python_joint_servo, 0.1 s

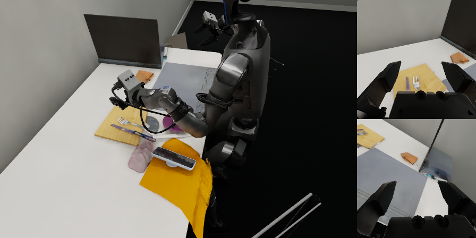R joints 0 -35 -48 -38 3 48 75, 239 -263 190, 77 36 -52, 55 -79 27, 82. L joints -26 29 23 -25 -19 63 -23, 361 199 165, 91 -29 -31, -28 -96 6, 82. Camera -84 724 670, 28 -66 -69, -92 -39 0
right.servo_j([-0.001, -0.618, -0.831, -0.657, 0.044, 0.837, 1.313])
right.gripper.move(0.082)
left.servo_j([-0.449, 0.510, 0.408, -0.438, -0.330, 1.094, -0.406])
left.gripper.move(0.082)

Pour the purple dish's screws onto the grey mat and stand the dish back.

right.servo_j([-0.099, -0.612, -0.646, -0.552, -0.051, 0.589, 1.239])
